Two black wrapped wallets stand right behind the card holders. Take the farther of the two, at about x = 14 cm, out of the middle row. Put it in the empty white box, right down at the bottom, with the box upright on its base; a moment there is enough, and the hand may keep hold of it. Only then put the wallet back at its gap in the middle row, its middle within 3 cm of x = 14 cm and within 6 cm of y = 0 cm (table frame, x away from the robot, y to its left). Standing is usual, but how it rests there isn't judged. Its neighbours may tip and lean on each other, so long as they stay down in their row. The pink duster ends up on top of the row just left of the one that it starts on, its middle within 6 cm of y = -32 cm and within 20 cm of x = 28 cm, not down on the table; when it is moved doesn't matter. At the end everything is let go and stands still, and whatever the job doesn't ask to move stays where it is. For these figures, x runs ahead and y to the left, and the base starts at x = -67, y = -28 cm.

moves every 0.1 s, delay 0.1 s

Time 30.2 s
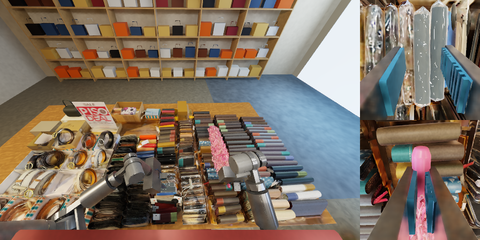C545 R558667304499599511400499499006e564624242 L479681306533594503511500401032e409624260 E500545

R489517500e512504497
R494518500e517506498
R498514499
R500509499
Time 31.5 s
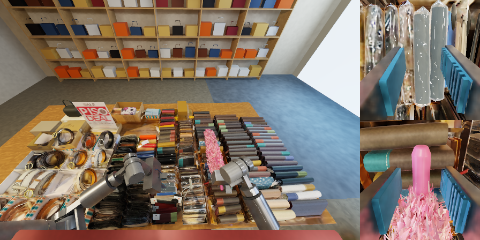C545 R555675304499600510400499499035e570626241 L479681306533594503511500401032e409624260 E500545

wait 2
R498494499
R497488498
R492481496499502501500
R486475495498504503500e500496517
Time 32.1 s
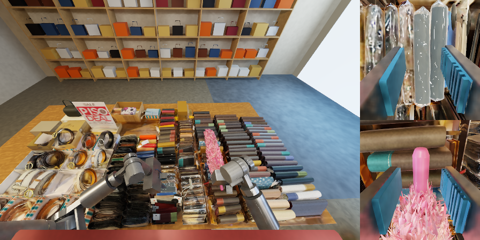C545 R554671302499600509400499501035e569625243 L479681306533594503511500401032e409624260 E500545

R477481498493511507500e497493525
R474490501489516509500
R467496503486520512500
R463501504485523514500
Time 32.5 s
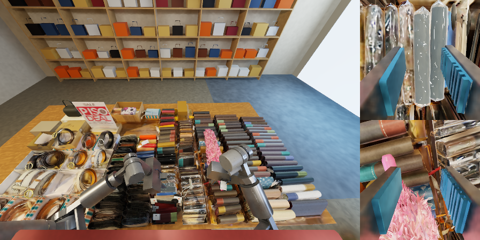C545 R543666302487599495404488525035e565622251 L479681306533594503511500401032e409624260 E500545

R462503505485523515500
R463503506484523515500
R463503506484523514500
R463502506485523514500
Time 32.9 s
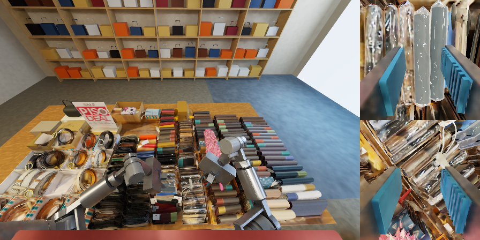C545 R526668304462591481424480561035e564619258 L479681306533594503511500401032e409624260 E500545

R463502505485523514500
R464503505484523514500
R463503506484524514500
R463503506485524514500
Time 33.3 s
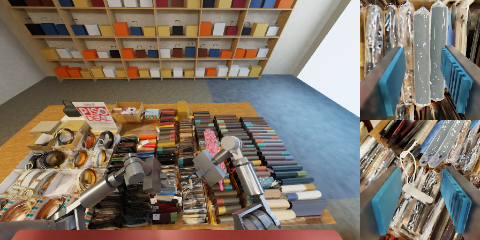C545 R511668307437575481455485588035e564619258 L479681306533594503511500401032e409624260 E500545

R465505504485522514500
R467506504486521513500
R472510503490515509500
R476514502494509505500
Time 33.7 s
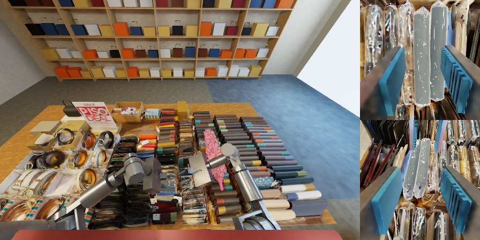C545 R497671309420559489484498599035e564620255 L479681306533594503511500401032e409624260 E500545

R480515502497504502500
R482516500
R488512500
R493508500e509501504
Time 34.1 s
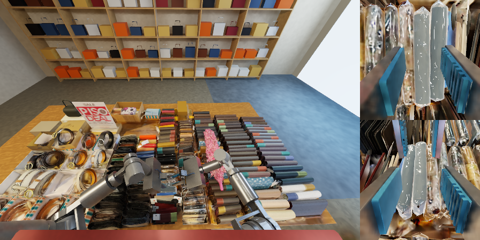C545 R489678309419557490488501599035e564620255 L479681306533594503511500401032e409624260 E500545

R497504500e509502502
hold
hold
hold
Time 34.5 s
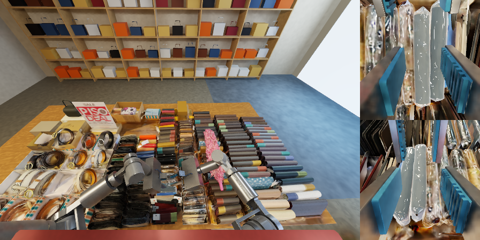C545 R488678309418557490488500599035e566620256 L479681306533594503511500401032e409624260 E500545

R499502500
R499504500500501500500
R498509498499502500491
R496513497498502500491e508502501
R497515497498502500491e510501503
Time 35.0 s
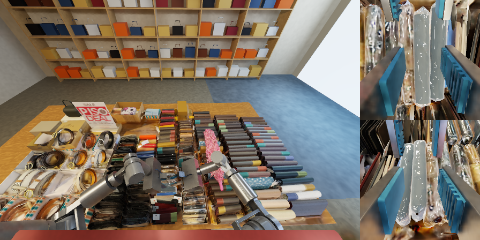C545 R486681308418557491490502599028e566621256 L479681306533594503511500401032e409624260 E500545

R498514498499502500494
R501513498
R503511498
R503507499
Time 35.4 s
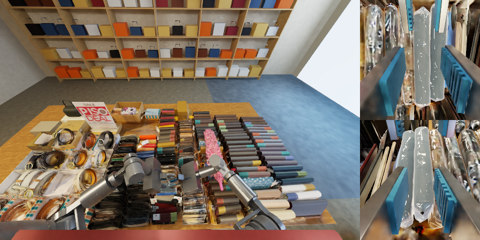C545 R486687307418556491492503600023e568621257 L479681306533594503511500401032e409624260 E500545

R502504499e509501503
R502503499e509501503
R502503500
R502502499500500500510
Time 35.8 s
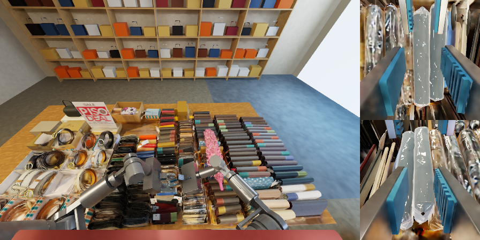C545 R486687307417556492492503600023e570621258 L479681306533594503511500401032e409624260 E500545

R502501498500500500510
R501502498500500499519
R501502499500500499516
R501502499500499499505
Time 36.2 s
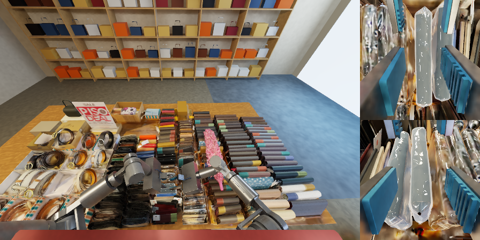C545 R486687307417556493493503600048e570621257 L479681306533594503511500401032e409624260 E500545

R502502499
R502502499
R501502499
R501502499
R502502499
R502502500
R501502499
R501502499
R501502499
R501502499
R502502499
R502502500
R501502500
R501502499
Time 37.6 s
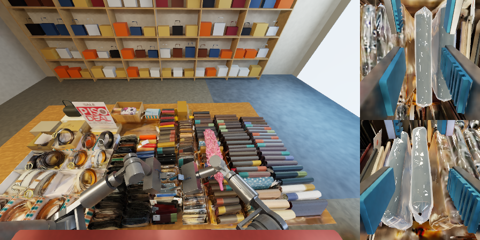C545 R486687307417556492493504600048e570621258 L479681306533594503511500401032e409624260 E500545

R502502499
R502502499
R501501499
R501502499
R502502499
R502502500
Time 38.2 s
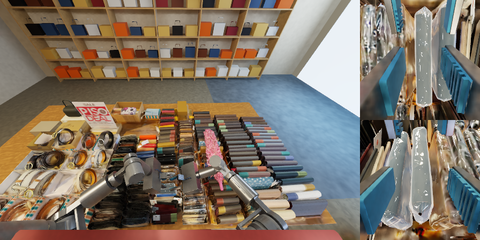C545 R486687307417556492493504600048e570621258 L479681306533594503511500401032e409624260 E500545

R501502499 L500502500500500500494
R501502499 L500504500500500500494
R502502500 L498509499500499500493
R502502500 L497513499500499500494
R501502499 L497515499
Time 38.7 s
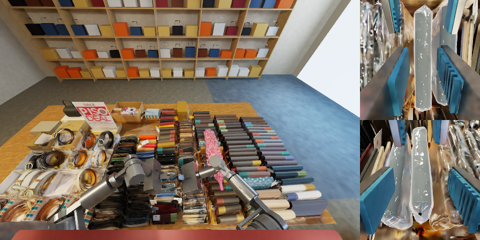C545 R486687307417556492493504600048e570621258 L478684306534594504512499401023e409624259 E500545

R501502499 L498516499
R502502499 L499515499
R502502500 L500514500
R501502499 L500511501
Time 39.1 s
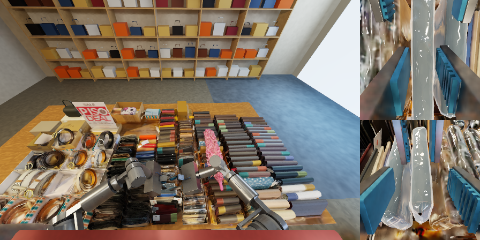C545 R486687307417556492493504600048e570621258 L478690306534594504512500401023e408625257 E500545

R501502499 L500507500
R502502500 L500503500500500500494
R502502500 L500501499500500500494
R501502499 L500500499500500500489
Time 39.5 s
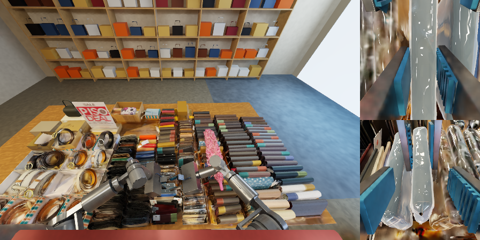C545 R486687307417556492493504600048e570621258 L478692306533594504512500401019e408625257 E500545

R501502499 L500500500500500500490
R502502499 L500500500500500500491
R502502499 L500500500500500500495
R501502500 L500500500500500500495
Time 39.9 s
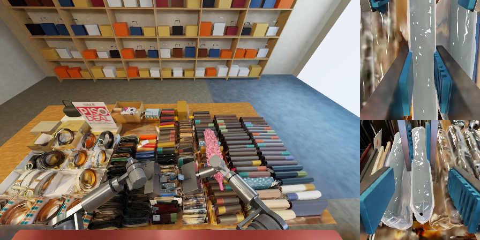C545 R486687307417556492493504600048e570621258 L478692306534594504512500401016e408625257 E500545

R501502500 L500500500500500500495
R502502499 L500500500500500500504
R502502499
R501502499
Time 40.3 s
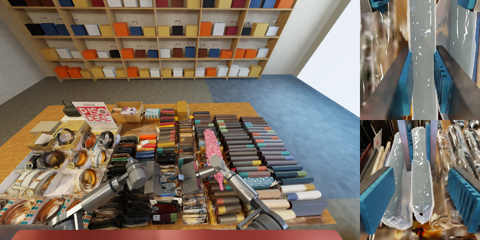C545 R486687307417556492493504600048e570621258 L478692306534594504512500401016e408625257 E500545

R501502499
R501502500
R502502500
R502501499
R501502499
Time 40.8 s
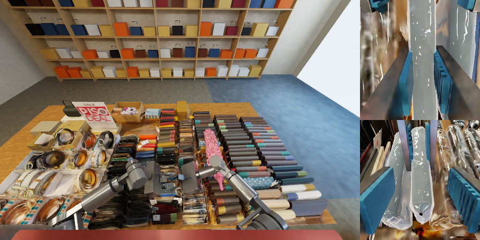C545 R486687307417556492493504600048e570621258 L478692306534594504512500401016e408625257 E500545

R501502499
R502502499
R502502499
R501502500
R501502499
R502502499
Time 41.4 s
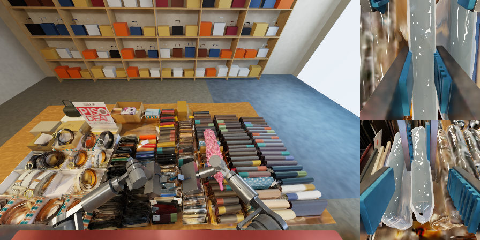C545 R486687307417556492493504600048e570621258 L478692306533594504512500401016e408625257 E500545

R502502500
R501502500 L500494500
R501502499 L500489500
R502502499 L500477500
R502502499 L500465500
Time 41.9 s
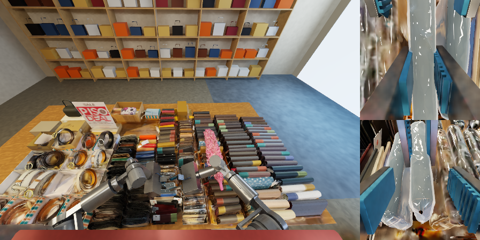C545 R486687307417556492493504600048e570621258 L478687306533594504512500401016e409625258 E500545

R501502499 L499454500
R501502499 L499447501
R502502500 L491449505
R502502500 L484452508
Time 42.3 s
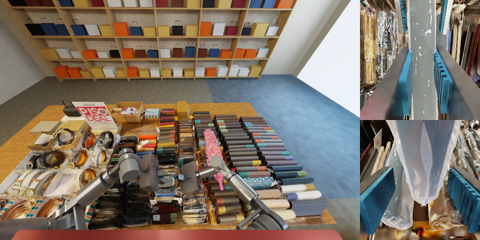C545 R486687307417556492493504600048e570621258 L476666307534594504512500401016e408622263 E500545

R501502499 L466466515
R501502499 L452479521
R502502499 L441489525500491500500
R502502499 L437494526500484500500
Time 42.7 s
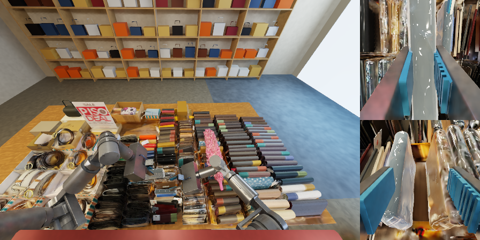C545 R486687307417556492493504600048e570621258 L458655315534594506517500401016e400619267 E500545

R501502500 L435498524500476500500
R501502500 L434499523500468500500
R502502499 L434501520500466500500
R502502499 L433500518500466500500
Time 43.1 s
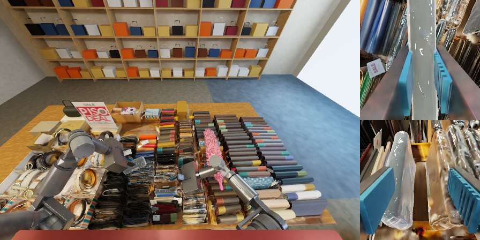C545 R486687307417556492493504600048e570621258 L430655324528594519557499418016e389619262 E500545

R502502499 L433500513500466500500
R502502499 L433500508500466500500
R501502500 L432501500500465500500
R501502500 L431501495500465500500
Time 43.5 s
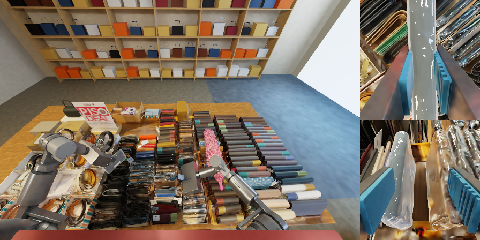C545 R486687307417556492493504600048e570621258 L401655328515594531590499457016e385621254 E500545

R502502499 L431501489500465500500e502505484
R502502499 L431500485500464500500e505505487
R501502500 L433500482499465500500
R501502499 L433500480500465500500
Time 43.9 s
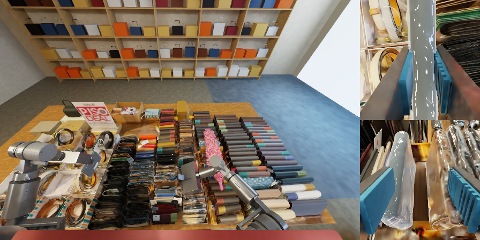C545 R486687307417556492493504600048e570621258 L372655323498594534600499509016e384622248 E500545

R502502499 L433500479500465500500
R502502500 L433500477500466500500
R501502500 L436499478500467500500
R501502499 L440500479500469500500
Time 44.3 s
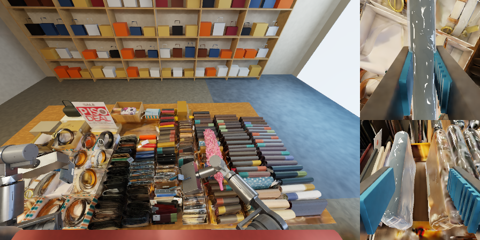C545 R486687307417556492493504600048e570621258 L344656313482594527582499557016e383621247 E500545

R502502499 L456499485500477500500
R502502499 L472499490500486500500e498496508
R501502499 L487500495500494500500
R501502500 L496500499
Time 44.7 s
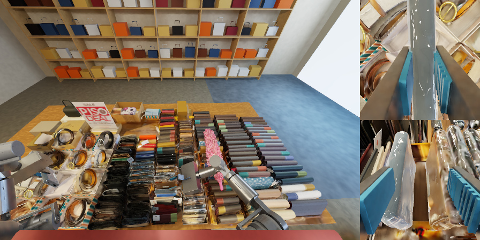C545 R486687307417556492493504600048e570621258 L330656307475594521565500576016e381620249 E500545

R502502500
R502502499
R501502499
R501502499
R502502499
R502502500
R501502500
R501502499
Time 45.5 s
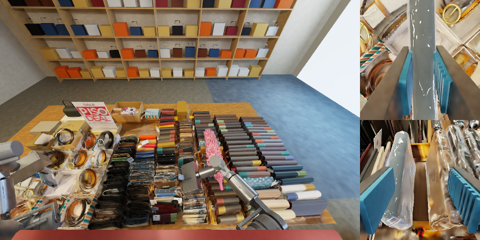C545 R486687307417556492493504600048e570621258 L330655307475594522565500576016e381620250 E500545

R502502499
R502502499
R501502499
R501502499 L498507502
R502502500 L496514505
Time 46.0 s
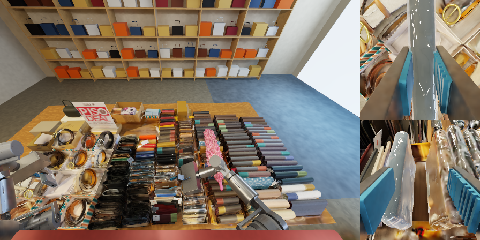C545 R486687307417556492493504600048e570621258 L329656308475594522565500576016e381620249 E500545

R502502500 L494529509
R501502499 L492541511
R502502499 L494548508
R502502499 L497551505
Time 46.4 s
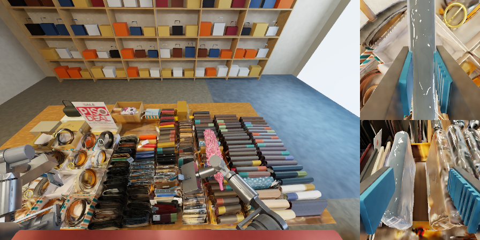C545 R486687307417556492493504600048e570621258 L326672313475594523566499575016e382621248 E500545

R501502499 L499548502
R501502499 L500543500
R502502499 L501530499
R502502500 L502520499
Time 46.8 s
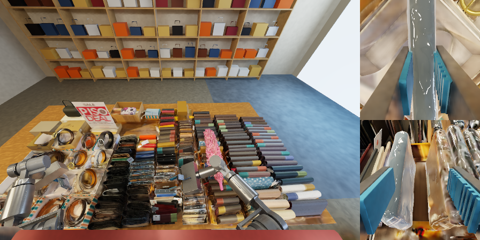C545 R486687307417556492493504600048e570621258 L326690312475594522566500575016e385622245 E500545

R501502500 L501512499
R501502499 L501506499
R502502499 L501503499
R502502499
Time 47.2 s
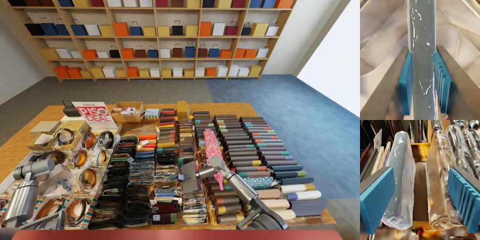C545 R486687307417556492493504600048e570621258 L326693312475594522566500575016e385623245 E500545

R501502499
R501502499
R502502500
R502502500
R501502499
R501502499
R502502499
R502502499
R501502499
R501502500
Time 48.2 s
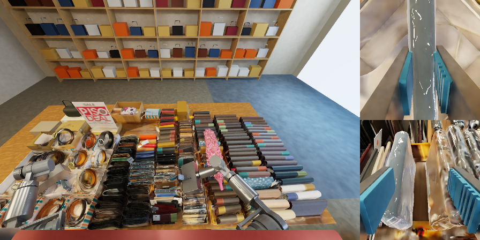C545 R486687307417556492493504600048e570621258 L326693313475594523566500575016e385623245 E500545

R502502500
R502502499
R501502499
R501502499
R502502500
R502502500 L500492499
R501502499 L500483499
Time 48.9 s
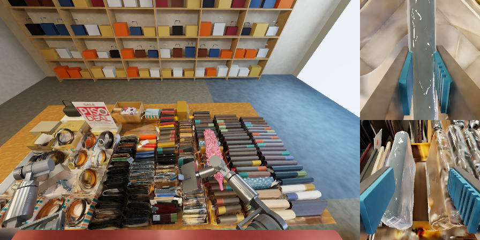C545 R486687307417556492493504600048e570621258 L327692312475594522566500575016e385623245 E500545

R501502499 L500463500
R502502499 L500448500
R502502499 L500442501
R501502499 L502441500
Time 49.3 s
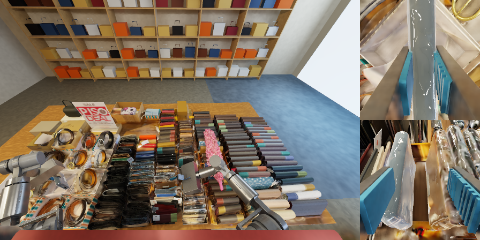C545 R486687307417556492493504600048e570621258 L327673312475594522565500576016e383621247 E500545

R501502499 L513451502500502501500
R502501500 L524462504500504501500
R502501500 L540479509500514500500
R501502499 L551491513500523500500
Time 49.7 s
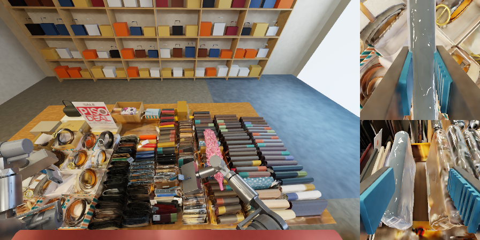C545 R486687307418556492492504600048e570621258 L336655315476594525573500569016e383620251 E500545

R501502499 L556499513500529499500
R502502500 L556501514500533499500
R501502500 L558501513499534500500
R501502499 L559500512500534500500
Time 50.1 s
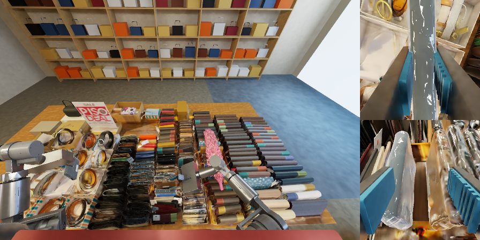C545 R486687307418556492493504600048e570621258 L361655321491594533596500527016e386622249 E500545

R502502499 L562501511500533500500
R501502499 L564501510500533500500e509502506
R501502500 L566500507500534500500
R502502500 L567500505500533500500
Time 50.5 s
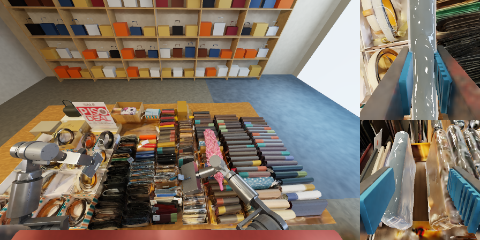C545 R486687307417556492493504600048e570621258 L388656325508594532597500477016e388623251 E500545

R501501499 L567500501500533500500
R501502499 L568500498500533500500
R502502499 L567500493499533500500
R502502499 L566500489499534500500
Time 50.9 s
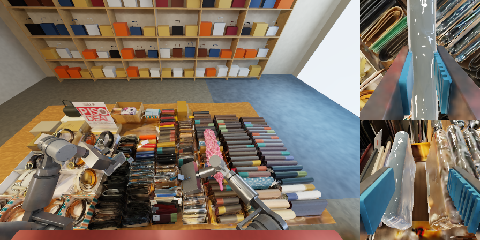C545 R486687307417556492493504600048e570621258 L417656324522594525574500433016e391622256 E500545

R502502500 L565500486500534499500
R501502500 L565500484500534499500
R501502499 L564501482500531500500
R501502499 L563501481500529500500
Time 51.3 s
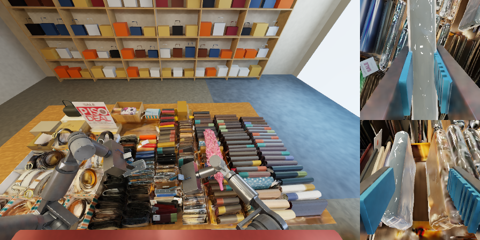C545 R486687307417556492493504600048e570621258 L444656317532594510533499406016e398621262 E500545

R502502500 L559504481500520500500
R502502499 L555506481500510500500
R501502499 L550510482500504500500
R501502499 L545512484
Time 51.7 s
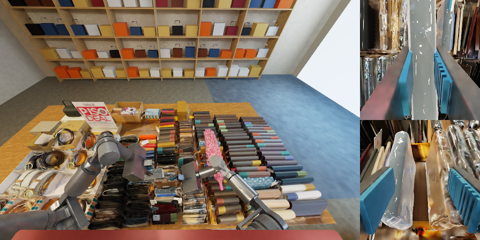C545 R486687307417556492493504600048e570621258 L468659310533594504513499401016e408621265 E500545

R502502500 L532517488
R502502500 L521521492
R501502499 L509518496
R501502499 L503513498
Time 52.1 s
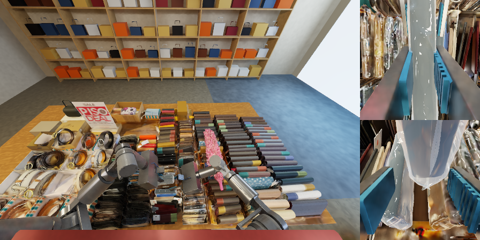C545 R486687307417556492493504600048e570621258 L478667305533594503513499401016e413622262 E500545

R502501499 L501507500e493500501
R502502500 L500502500e494499503
R501502499
hold
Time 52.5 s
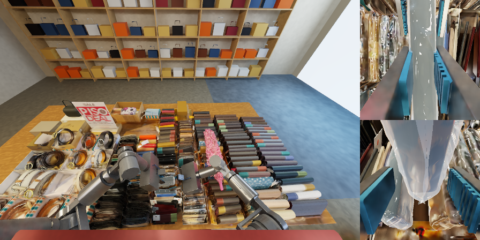C545 R486687307417556492493504600048e570621258 L477668306533594504513499401016e412623262 E500545

R502502499
R502502500
R501502500
R501502499
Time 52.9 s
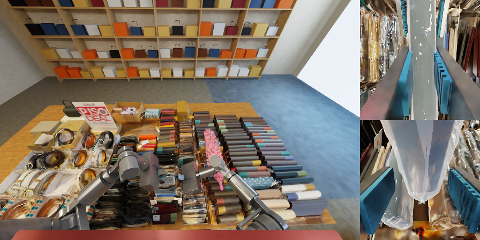C545 R486687307418556492493504600048e570621258 L477668306533594504513499401016e412623262 E500545

R502502499
R501502500
R501502500
R502502499
R502502499
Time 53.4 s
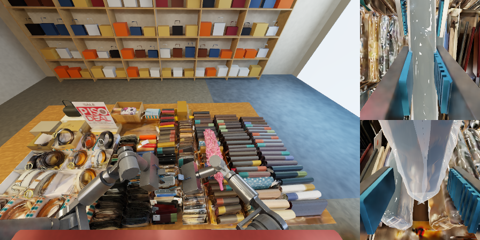C545 R486687307417556492493504600048e570621258 L477668306533594504513499401016e412623262 E500545

R501502499
R501502499
R502502500 L500504499
R502502500 L500507499
R501502499 L500516500
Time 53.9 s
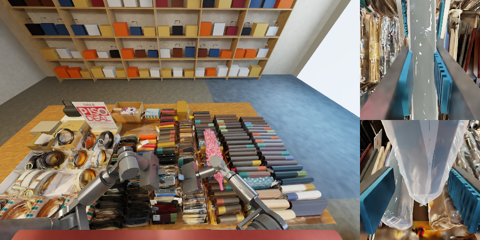C545 R486687307417556492493504600048e570621258 L478669306533594504513499401016e412623261 E500545

R501502499 L500524500
R502502500 L499529499
R502501499 L500531499
R501502499 L500529500
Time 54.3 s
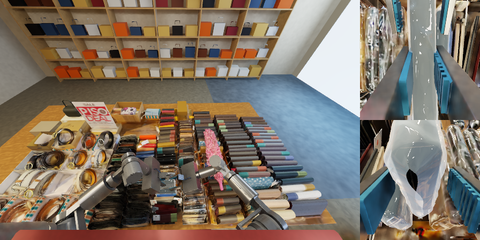C545 R486687307418556492493504600048e570621258 L478681305533594504513499401016e410625258 E500545

R501502499 L500527500
R502502500 L500522500
R502502500 L500517500
R501502499 L500511501
